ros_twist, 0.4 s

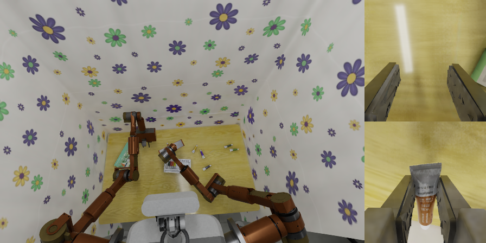R 466 28 80, 29 12 -95, -39 92 -1, 13. L 504 190 76, -32 3 -95, 2 100 2, 31. Camera 75 -36 1255, 45 -3 -89, -8 -100 -1

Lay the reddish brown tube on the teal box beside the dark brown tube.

right_twist: {linear: {x: 0.000, y: 0.000, z: 0.000}, angular: {x: 0.00, y: 0.00, z: 0.00}}
right_gripper: {position: 0.006}
left_twist: {linear: {x: 0.018, y: -0.206, z: 0.041}, angular: {x: -0.04, y: -0.06, z: 0.65}}
left_gripper: {position: 0.031}
